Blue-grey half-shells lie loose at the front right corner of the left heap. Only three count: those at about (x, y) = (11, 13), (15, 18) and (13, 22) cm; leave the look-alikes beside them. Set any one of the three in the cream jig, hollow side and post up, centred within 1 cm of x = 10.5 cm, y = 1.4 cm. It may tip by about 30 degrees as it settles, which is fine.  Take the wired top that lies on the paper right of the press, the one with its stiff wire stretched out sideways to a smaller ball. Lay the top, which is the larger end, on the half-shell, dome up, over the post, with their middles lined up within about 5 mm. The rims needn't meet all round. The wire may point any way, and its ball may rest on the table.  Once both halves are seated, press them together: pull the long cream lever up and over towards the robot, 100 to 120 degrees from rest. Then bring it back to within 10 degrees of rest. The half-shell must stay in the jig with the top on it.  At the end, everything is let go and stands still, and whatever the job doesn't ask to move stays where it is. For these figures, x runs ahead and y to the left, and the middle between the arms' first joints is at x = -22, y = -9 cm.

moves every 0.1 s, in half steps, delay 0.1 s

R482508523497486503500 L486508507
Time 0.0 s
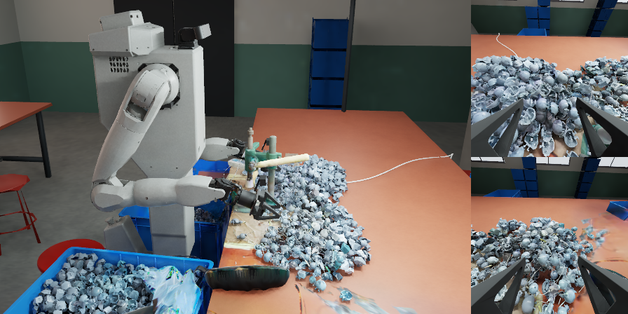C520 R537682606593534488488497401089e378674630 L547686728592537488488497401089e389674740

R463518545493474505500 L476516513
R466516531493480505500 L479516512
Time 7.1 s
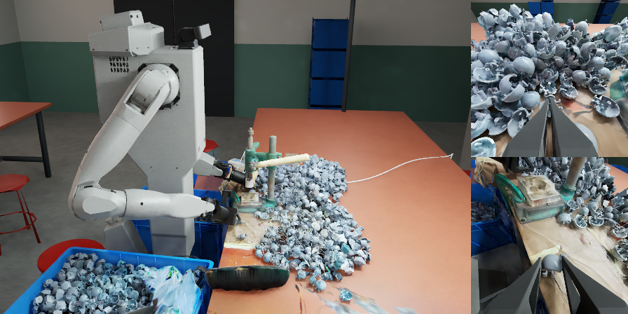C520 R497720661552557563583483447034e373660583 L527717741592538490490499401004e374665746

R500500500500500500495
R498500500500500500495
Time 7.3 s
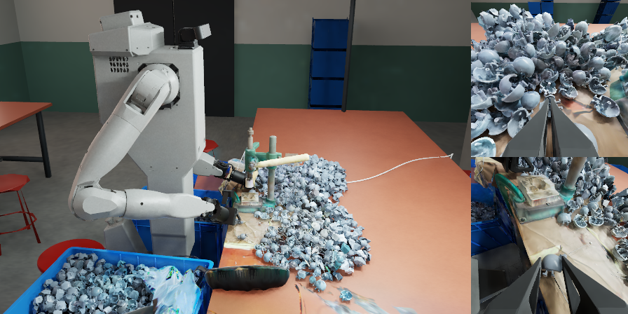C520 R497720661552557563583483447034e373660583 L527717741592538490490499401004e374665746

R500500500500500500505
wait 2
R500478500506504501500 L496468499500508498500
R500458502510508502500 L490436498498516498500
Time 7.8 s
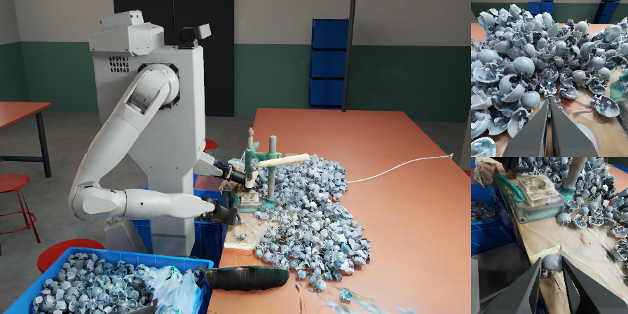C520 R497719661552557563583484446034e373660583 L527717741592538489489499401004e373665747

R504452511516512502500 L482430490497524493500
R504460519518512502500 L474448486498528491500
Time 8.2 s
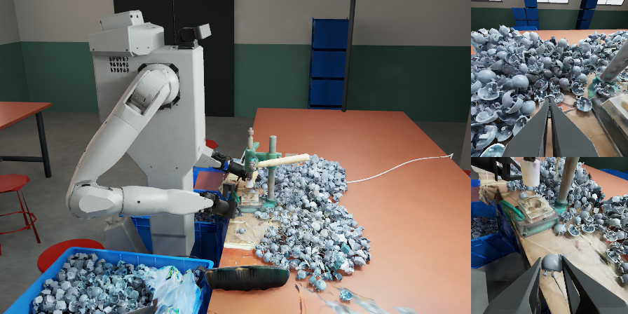C520 R498711664556551565579491439034e369660588 L523706738590534472471498404004e370661756

R517474535520516503500 L461484464495534493500
R514474536520516503500 L461482462495534493500
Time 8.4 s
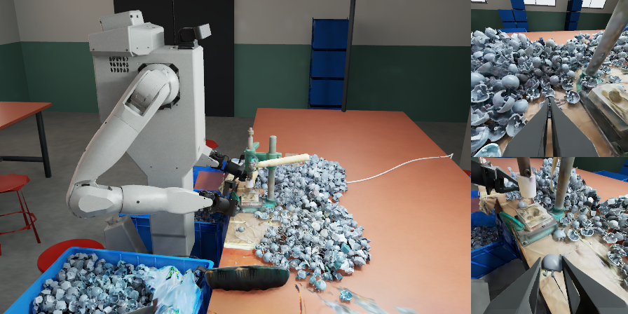C520 R501708668560546565575497434034e368662594 L518705733585531458456497410004e369658764

R515476534520516503500 L463482465495534493500e497482540
R514476536522514503500 L463482465495534493500e502484537
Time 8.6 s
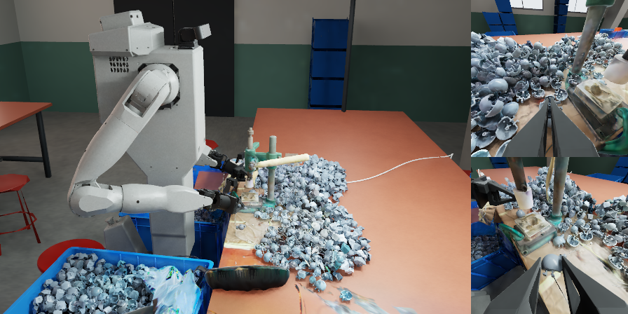C520 R502706670563543565572500430034e367663598 L515704730581530449448497415004e368656767

R514476538522514503500 L464482467495532493500
R516476537522516503500 L464482467496534491500
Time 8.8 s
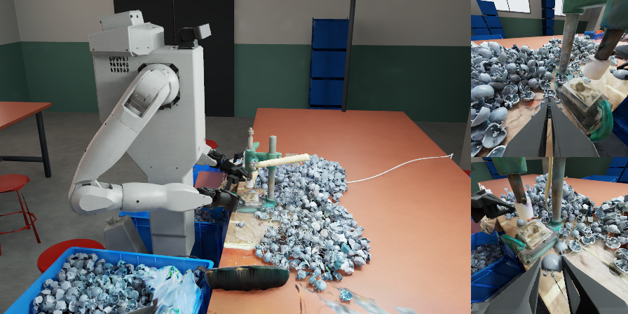C520 R503704673565539565568506427034e366664603 L512703726575527439438497422004e369655771

R514478536522516501500 L463484465496536491500
R512482538522514501500 L463486465495534493500
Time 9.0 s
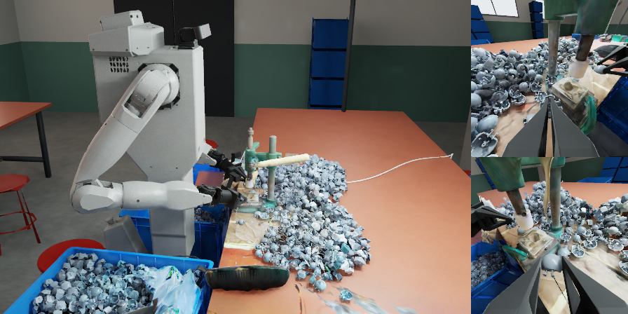C520 R506700678570533564563513424034e365665610 L507701722565523428426498433004e370653777

R508492537512508503500 L474488463497530493500
R506500534504504501500 L485490466497524493500e521508515
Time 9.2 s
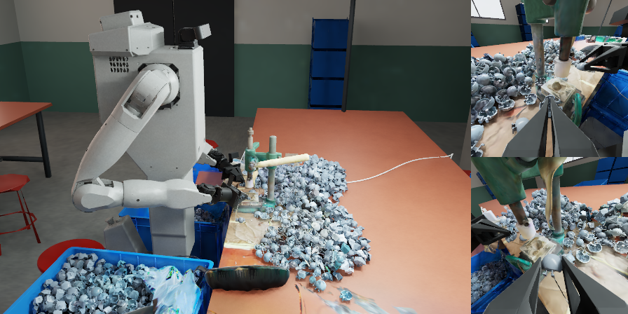C520 R506699682572530563560518422034e364666615 L502701718557522421419499442004e372652781

R505500522 L496492474497514495500e514510501
R506504512 L511492480
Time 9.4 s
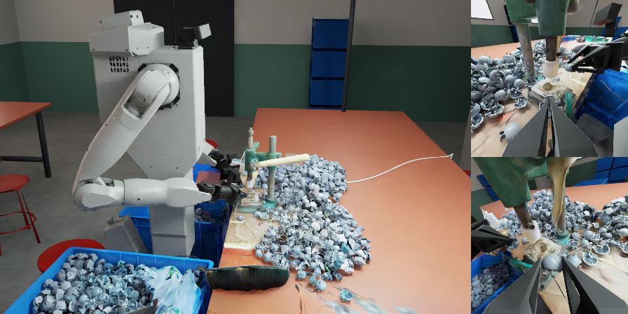C520 R506699684571531563560519422034e364666617 L501701716552521417416499447004e373652782

R505502505e510504484 L507496487e506508493
R504502501e514504464 L505496495e501504494
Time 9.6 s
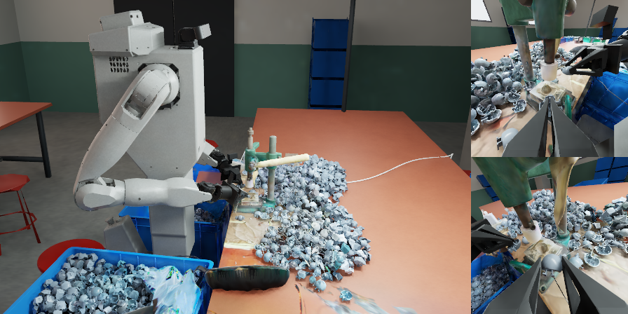C520 R506700685572530562560519422034e365666617 L502700714551520416415499448004e374653782

R499502506 L508498492
R500504500e511502470 L506498491e503506495
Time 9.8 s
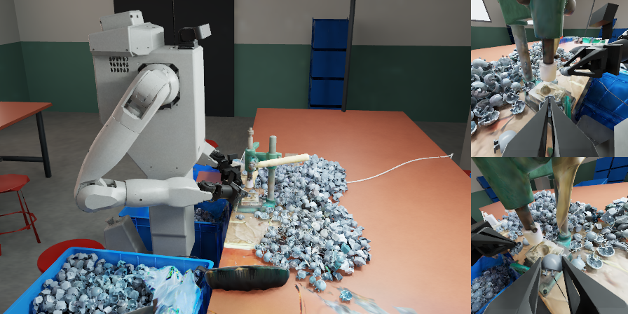C520 R506699686572530563560519422034e366667615 L502701714551520416415499448004e374654781

R502504502 L510496490
Re515504473 L508496494e503506495
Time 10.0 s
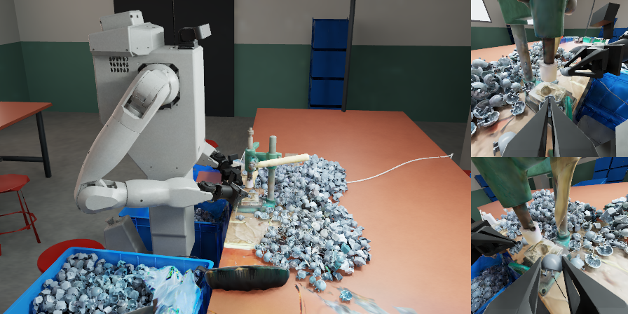C520 R507699687572530562560519422034e367667612 L502701713551520416415499448004e375655781

R502504502 L508496492
Re513502472 L506496493e501506494
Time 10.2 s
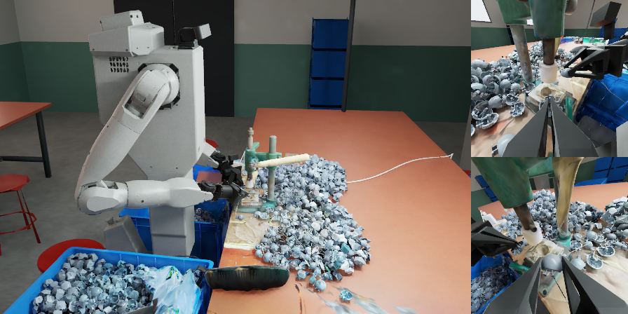C520 R507700687572531562560519422034e368667611 L503701712551519416415499448004e375655781

R502502502 L509498490
Re514502474 L508496494e503506495
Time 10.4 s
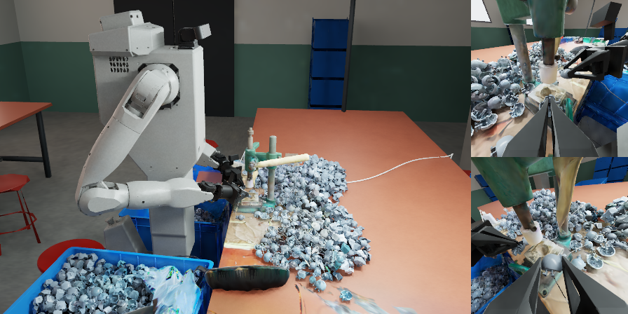C520 R507700687572531562559519422034e369667609 L503701712551519416415499448004e376655780

R502502502 L508498492
Re515502473 L506496493e503504495
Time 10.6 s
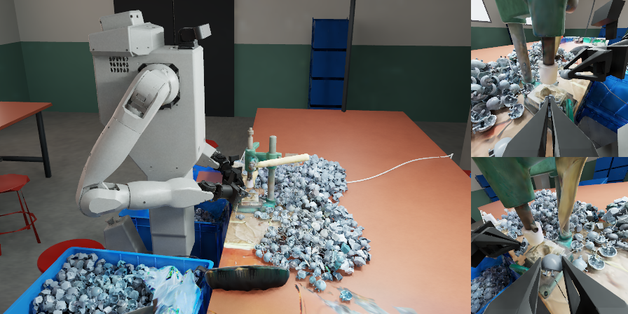C520 R507700688572531562560519422034e370668607 L504701711551519416415499448004e376656780

R502502502 L509496490
R499502504 L508496492
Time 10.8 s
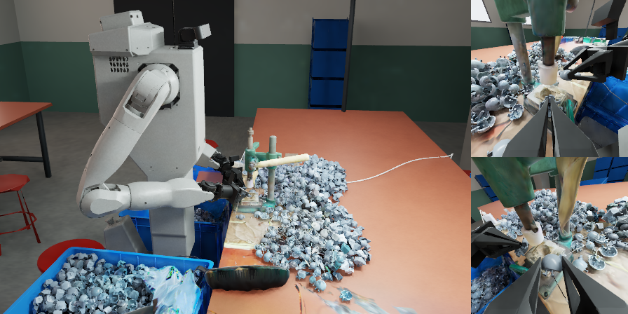C520 R507700689572531563560519422034e371668605 L504702710551520416415499448004e376656779

L508496494
L505496497
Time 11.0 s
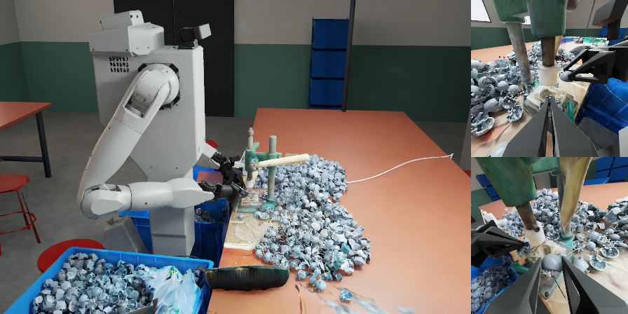C520 R507700688572531563560519422034e372668605 L504701710551519416415499448004e377657779

L502496498
L502496498
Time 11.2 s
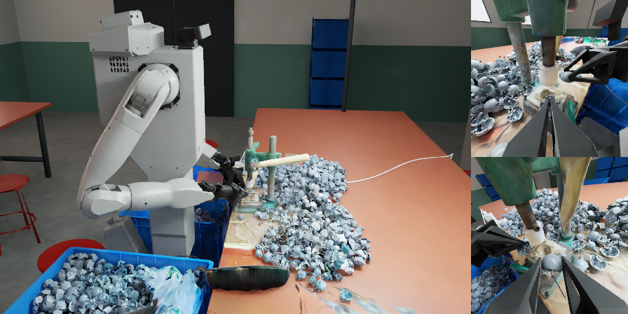C520 R507700688572531562560518422034e372668605 L505702710551519416415499447004e377657779

L502496498
L502496498
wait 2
L511502486
L518506473
L520504474
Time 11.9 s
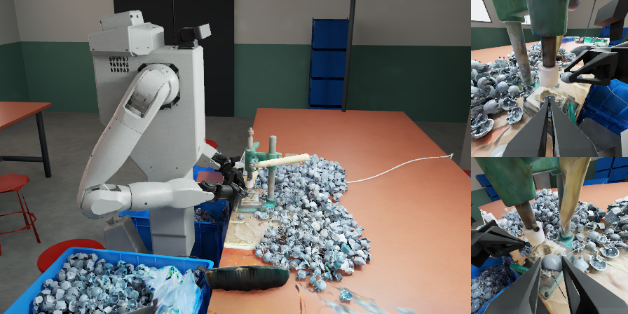C520 R507700688572531562560518422034e372668605 L506702708551519416415500448004e378658778

L519504482
L514506485
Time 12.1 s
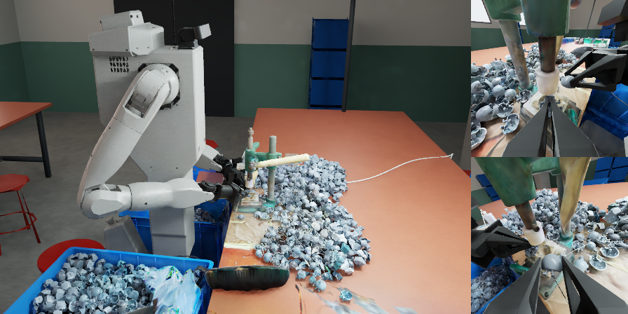C520 R507700688572531562560518422034e372668605 L507702705551519416415499448004e379660776

L511508488
L509506488
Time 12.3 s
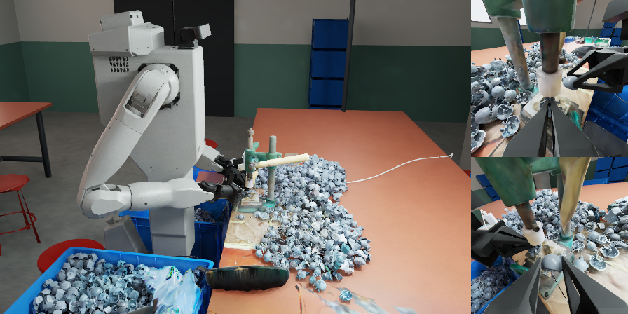C520 R507700688572531562560518422034e372668605 L509703703551519416415500448004e381661775

L509508490
L508508492
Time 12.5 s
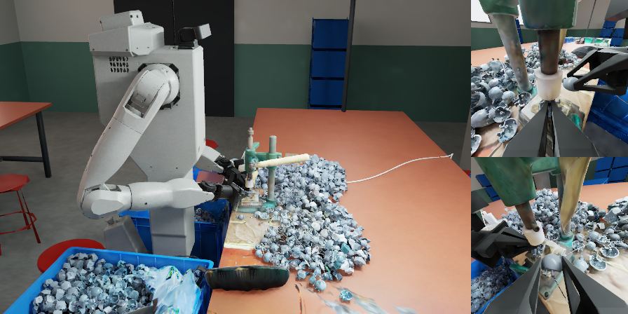C520 R507700688572531562560518422034e372668605 L509703702551519416415500448004e381662775

L508510492
L505506495
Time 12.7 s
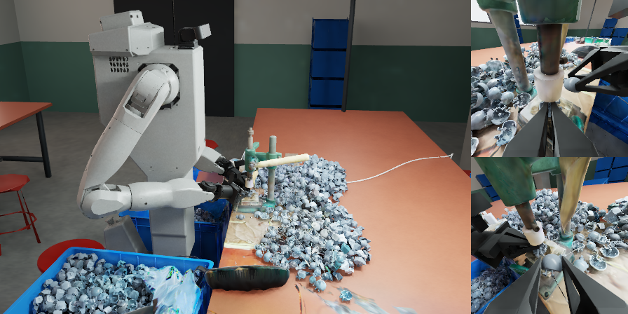C520 R507700688572531562560518422034e372668605 L510704701551518416415500448004e382663774

L502506498
L502506500
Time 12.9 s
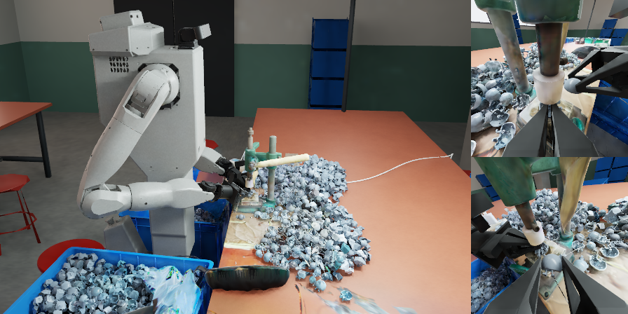C520 R507700688572530562560518422034e372668605 L510704701551518416415500448004e382663774

L502506500
L502506500
L502506500
L502504500
L502506500
L502506500
L502504500502500500514
L502504502502500500511
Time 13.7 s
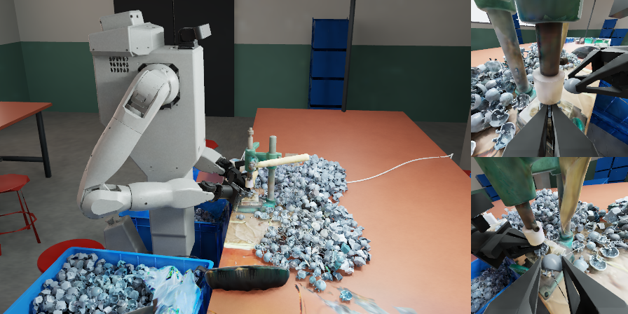C520 R507700688572531562560518422034e372668605 L511704701551519416415500448006e383663774

L500502502500500502506
hold
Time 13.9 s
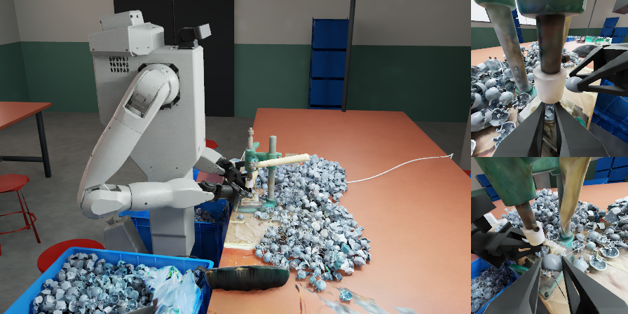C520 R507700688572531562560518422034e372668605 L511705701551519416415500448014e383663774

hold
hold
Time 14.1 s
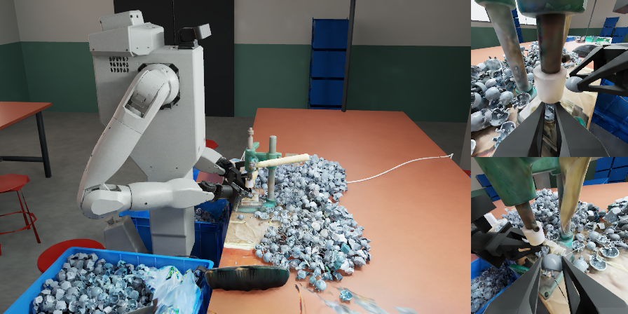C520 R507700688572531562560518422034e372668605 L511705701551519416415500448014e383663774

L491488510
L485478521
L478478534
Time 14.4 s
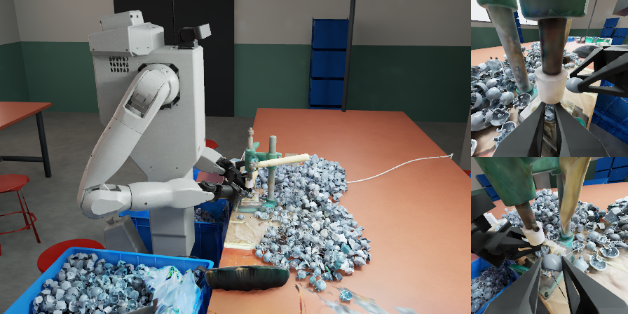C520 R507700688572531562560518422034e372668605 L511704702552519417415499447014e382663774

L473486537
L476492532
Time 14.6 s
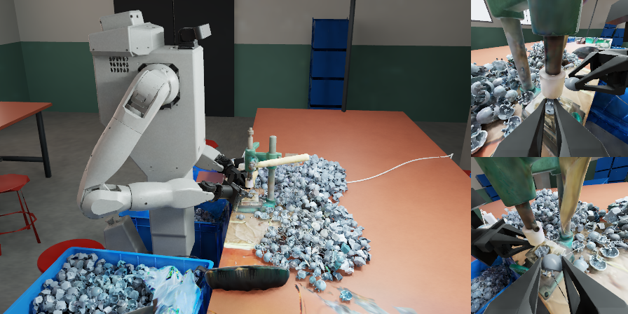C520 R507700688572530562560518422034e372668605 L509702706552519417415499447014e380660776

L480494524500500500525
L483492519500500498525
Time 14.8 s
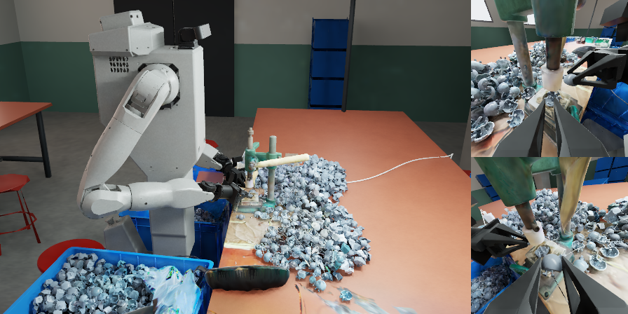C520 R507700688572530562560518422034e372668605 L507701709552520417416499446025e378658778

L486492517500502498514
L486494515
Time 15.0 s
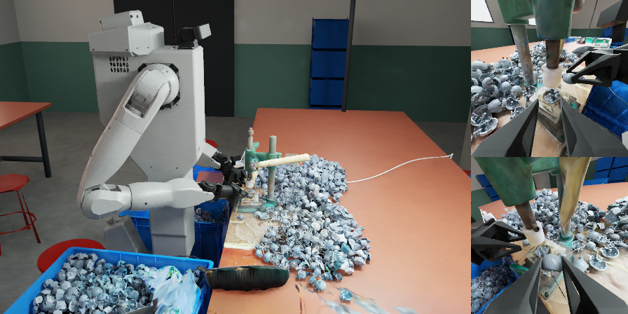C520 R507700688572530562560518422034e372668605 L505701711552519417415500447038e376657779

L491494514
L489494512
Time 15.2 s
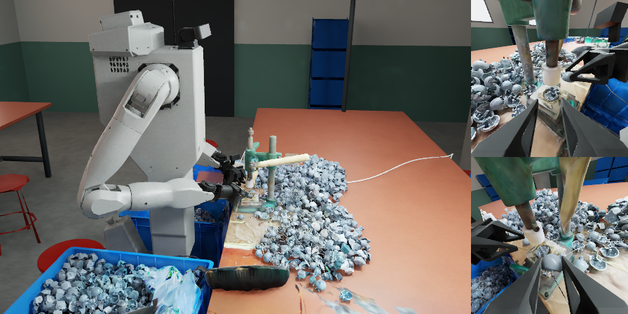C520 R507700688572530562560518422034e372668605 L505700712552520417415500447038e376656780

L489494512
L491496510
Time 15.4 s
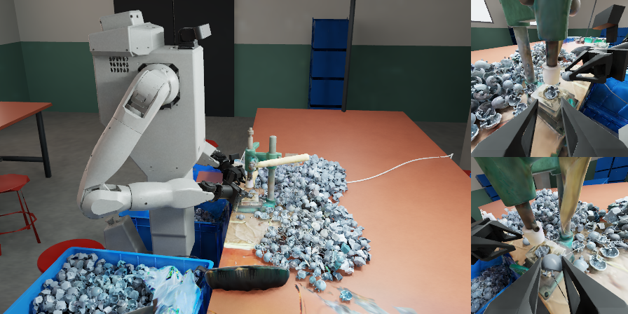C520 R507700688572530562560518422034e372668605 L504700713552520417415500447038e375655780

L494496507
L498496502
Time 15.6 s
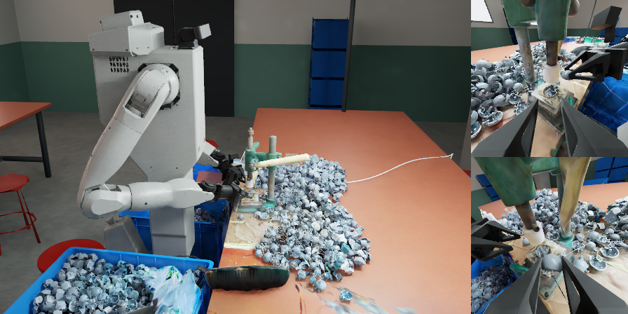C520 R507700688572530562560518422034e372668605 L503700714552520417415500447038e375654781

hold
hold
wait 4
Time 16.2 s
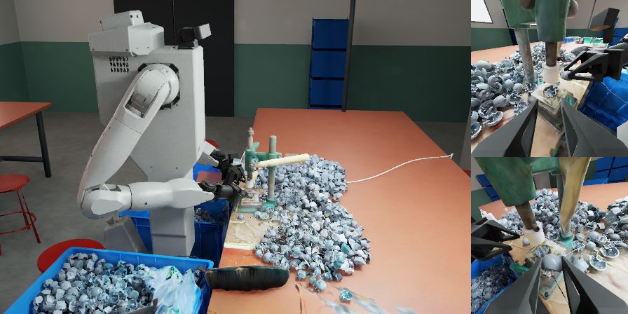C520 R507700688572530562560518422034e372668605 L503699714552519417415500447038e375654781

hold
Re509500486 Le498500500
Re517500469 Le498500500
Re524500458 Le498500500
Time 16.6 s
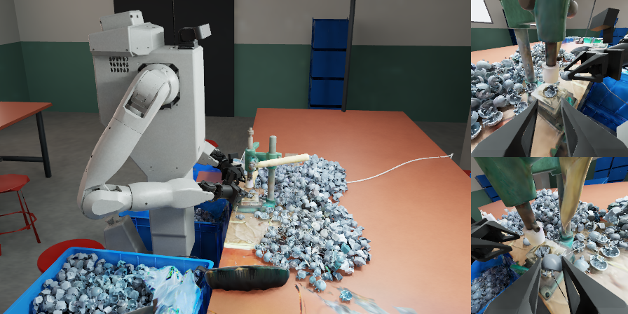C520 R507700689572530562560519422034e372668603 L503699714552519417415500447038e375654781

R503500495e526500457 Le500500500
R511504517
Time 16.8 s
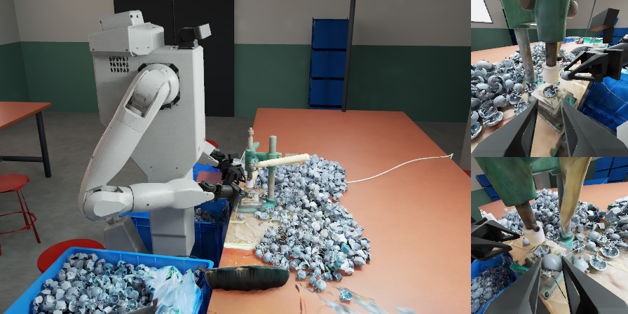C520 R507700688572530562560518422034e374668600 L503699714552519417415500447038e375654781

R508506520e530510484 Le498500500
R508502512e533506471 Le498500500
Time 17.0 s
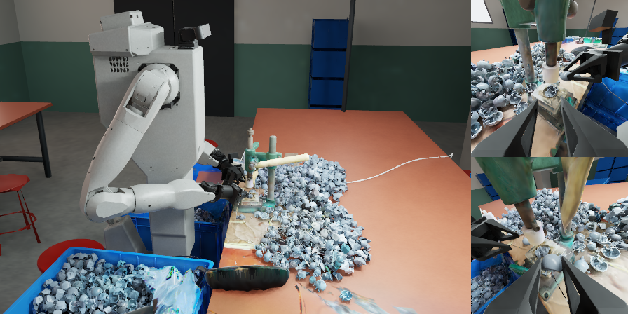C520 R507701690572531563560518422034e376669598 L503699714552519417415500447038e375654781

Re533500456 Le498500500
R512506511
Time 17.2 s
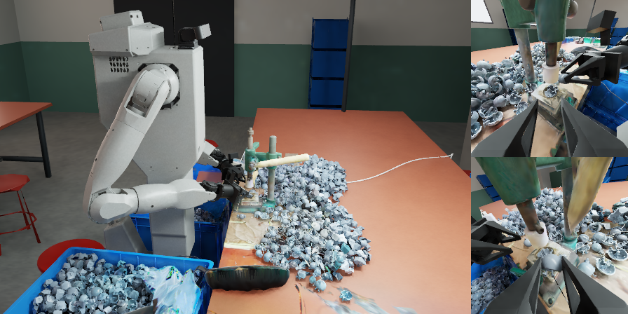C520 R508701692571530563560519422034e380669596 L503699714552519417415500447038e375654781

R511506513
R506502510e524504485 Le500500500
